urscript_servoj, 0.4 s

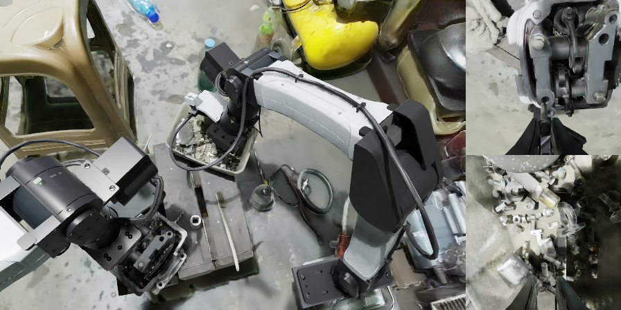R joints 27 113 86 -62 -12 -16, 317 -109 61, -8 19 -98, 68 -71 -19, 16. L joints -52 86 75 -81 1 0, 151 115 154, -2 0 -100, -79 -61 2, 10. Camera 57 -2 716, 33 -18 -93, -21 -97 11
servoj([0.4738, 1.9806, 1.5025, -1.0741, -0.2064, -0.2788]) # right
rq_move(213) # right
servoj([-0.9001, 1.4928, 1.3170, -1.4103, 0.0174, 0.0083]) # left
rq_move(228) # left

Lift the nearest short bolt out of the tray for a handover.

servoj([-0.9011, 1.5333, 1.3208, -1.4140, 0.0204, 0.0071]) # left
rq_move(255) # left
